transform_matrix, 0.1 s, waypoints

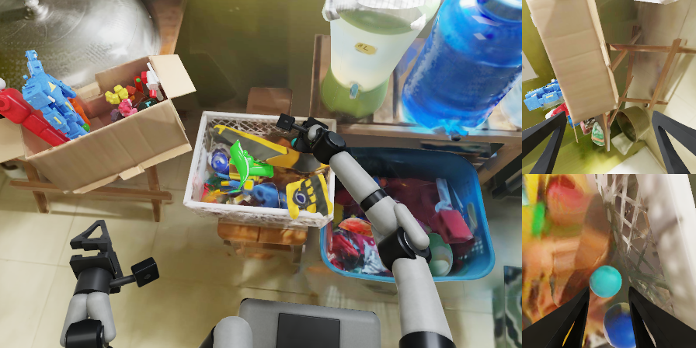R 629 58 405, 31 35 -89, 92 -33 20, 41. L 226 439 685, 85 25 -47, -49 2 -87, 89. Camera 79 67 1388, 40 9 -91, 9 -99 -6
right matrix: 0.226 0.923 0.312 0.629 0.878 -0.331 0.345 0.058 0.422 0.196 -0.885 0.405; gripper: 0.041
left matrix: 0.213 -0.487 0.847 0.226 -0.967 0.018 0.253 0.439 -0.139 -0.873 -0.467 0.685; gripper: 0.089

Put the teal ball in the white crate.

right matrix: 0.225 0.921 0.318 0.630 0.877 -0.333 0.345 0.059 0.424 0.202 -0.883 0.407; gripper: 0.043
left matrix: 0.211 -0.487 0.847 0.227 -0.967 0.021 0.253 0.439 -0.141 -0.873 -0.467 0.685
